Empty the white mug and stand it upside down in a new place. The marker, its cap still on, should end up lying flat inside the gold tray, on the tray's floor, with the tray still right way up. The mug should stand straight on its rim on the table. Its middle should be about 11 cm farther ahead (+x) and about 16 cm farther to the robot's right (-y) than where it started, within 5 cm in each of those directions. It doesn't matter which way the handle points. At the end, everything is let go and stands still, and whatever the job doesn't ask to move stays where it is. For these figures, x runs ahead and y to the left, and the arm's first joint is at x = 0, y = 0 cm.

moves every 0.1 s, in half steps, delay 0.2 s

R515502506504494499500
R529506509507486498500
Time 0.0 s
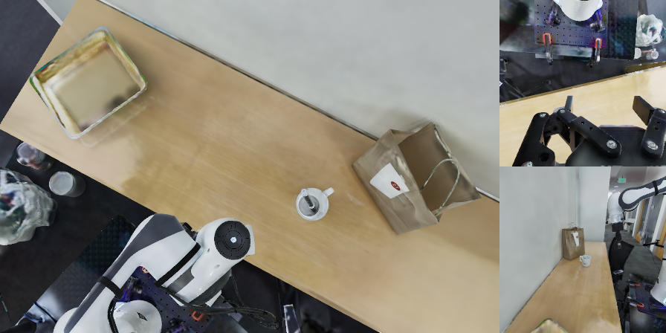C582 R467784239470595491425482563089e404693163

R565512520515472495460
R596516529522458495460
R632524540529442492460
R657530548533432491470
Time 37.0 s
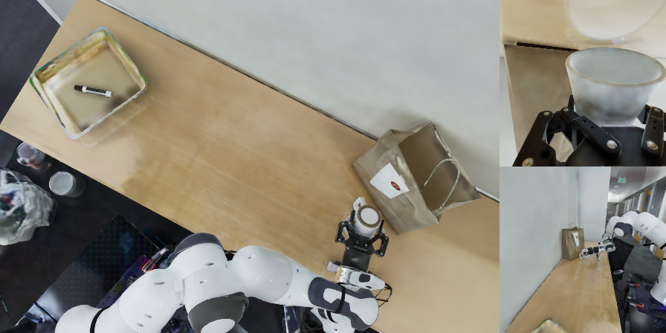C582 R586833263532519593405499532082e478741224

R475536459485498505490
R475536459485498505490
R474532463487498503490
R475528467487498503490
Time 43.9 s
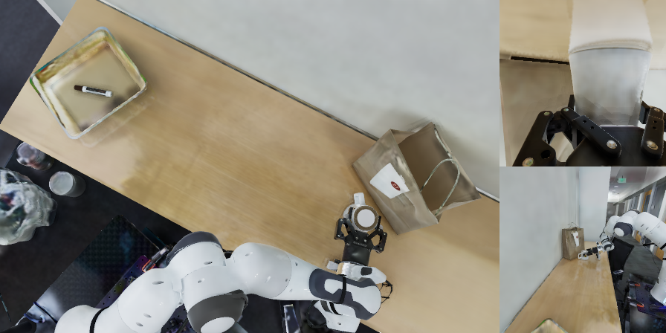C582 R586837267529528592405499531082e477741225

R509500506
hold
hold
R497498497
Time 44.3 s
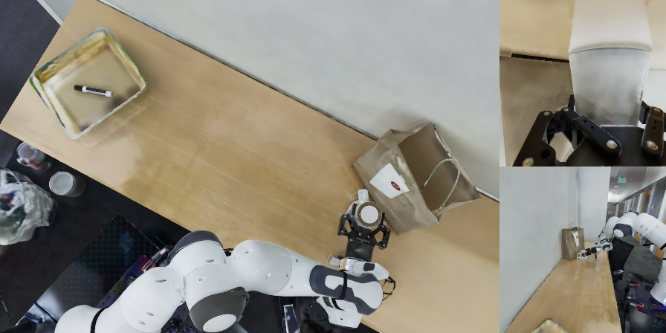C582 R589837269530527591405500531082e478743225

R497498497
R497498497
R497498497
R497498497
R497498497
R497498497
R497498497
R497498497500500500514
R497498497500500500507
R497500497500500500507
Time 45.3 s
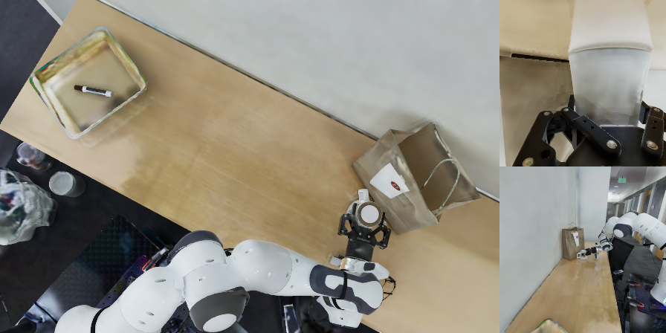C582 R589837269530527591405500531082e478743225

hold
R500496500
R500494502
R500492502
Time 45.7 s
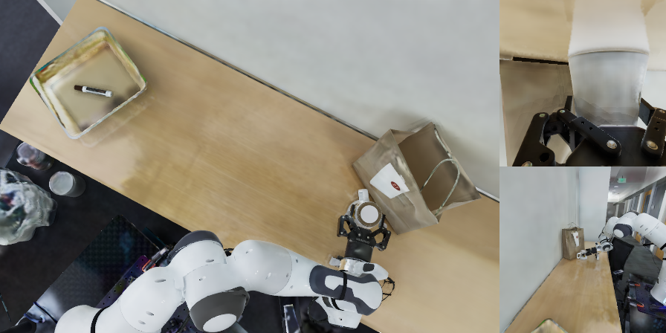C582 R588838269530528591405499532089e478743225

R500492502
R500494502
R500494502
R500494502
R497484495
R495476486
R486458466
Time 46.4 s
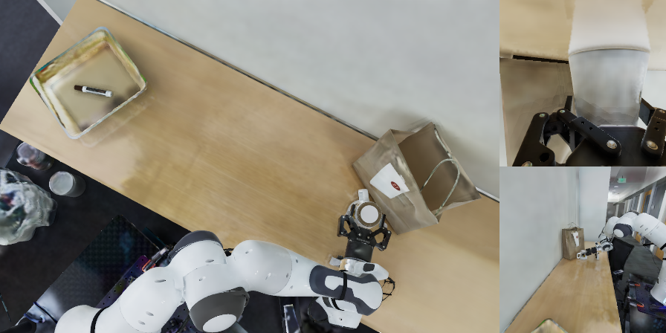C582 R588837269530527591405500532089e478742225

R476444447
R468438435
R463438430
R463448440
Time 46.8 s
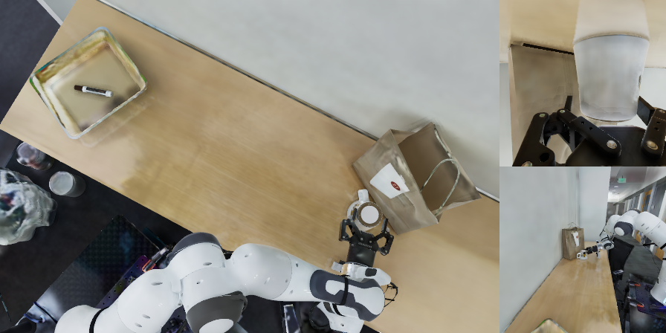C582 R588831263531528591405501532089e477738223

R464460452
R471476475
R476486488
R482492498
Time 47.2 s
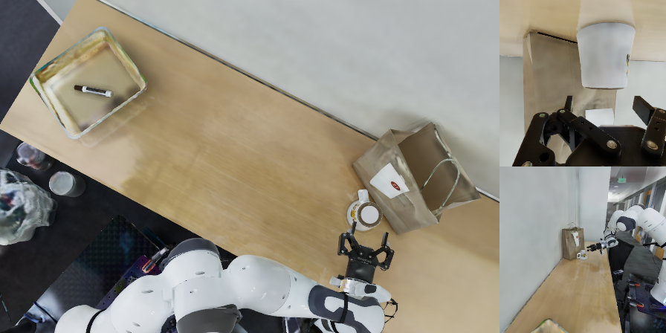C582 R586825255531528591406500533089e475732221

R485496501
R487496501
R487496501
R490496500
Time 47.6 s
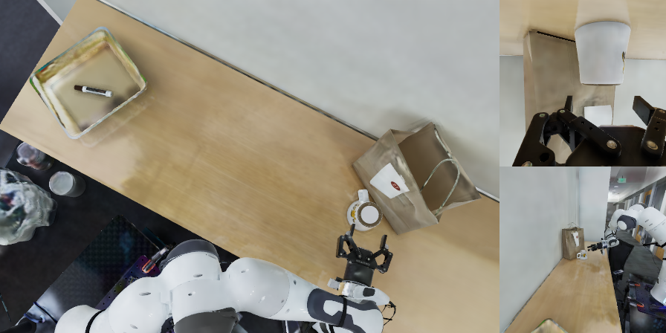C582 R585825254531528591405499533089e474731220

R494496499
R498496500
hold
hold
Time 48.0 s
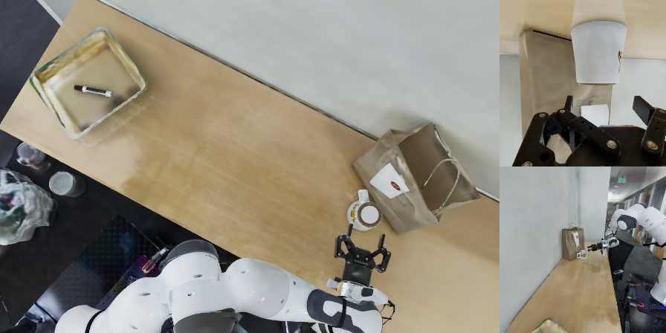C582 R583824254530527591405500531089e474730220

hold
hold
hold
hold
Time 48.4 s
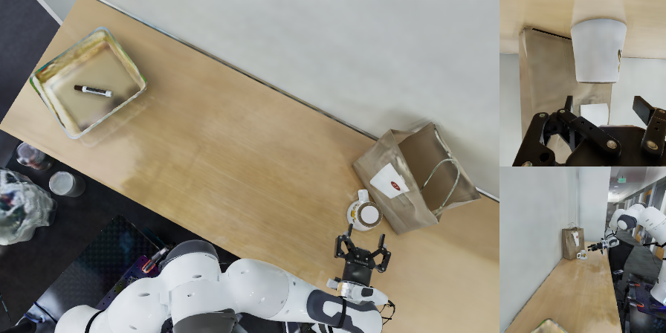C582 R583824254530527591405500531089e474730220

hold
hold
hold
hold
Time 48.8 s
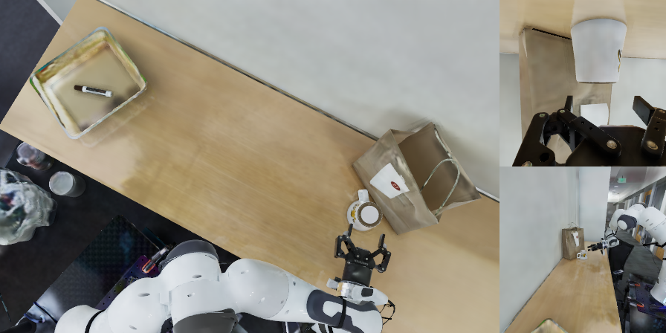C582 R583824254530527591405500531089e474730220

hold
hold
hold
hold
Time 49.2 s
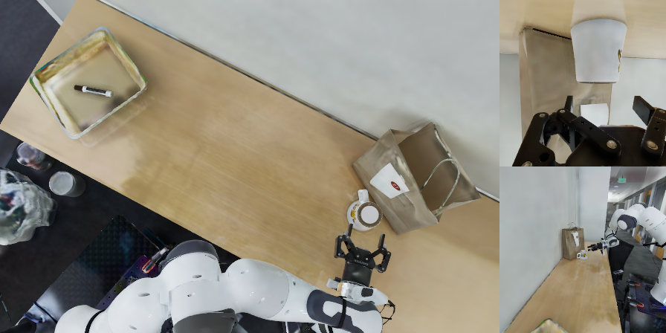C582 R583824254530527591405500531089e474730220

hold
hold
hold
hold
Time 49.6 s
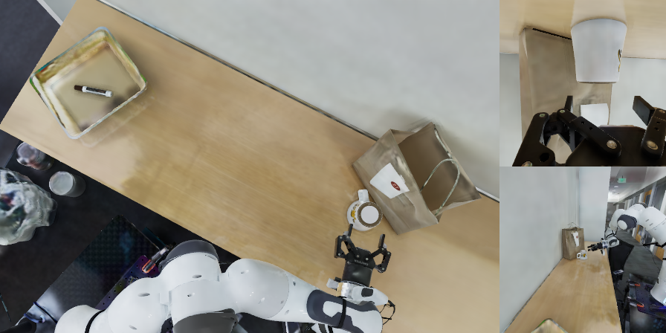C582 R583824254530527591405500531089e474730220

done
